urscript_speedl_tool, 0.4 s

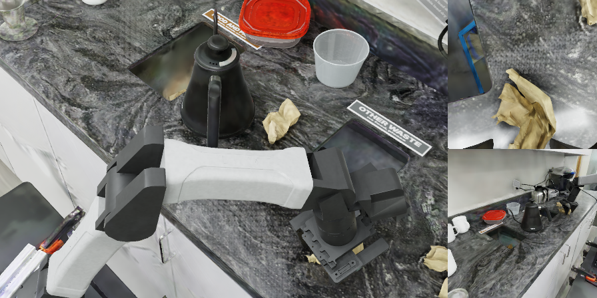R 156 826 433, 24 95 18, 50 4 -86, 74. Camera 841, 0 78 63, 100 0 0

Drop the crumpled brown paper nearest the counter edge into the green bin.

speedl(in_tool([-0.002, 0.001, 0.001, -0.01, -0.01, -0.01]), a=5)
rq_move(0)
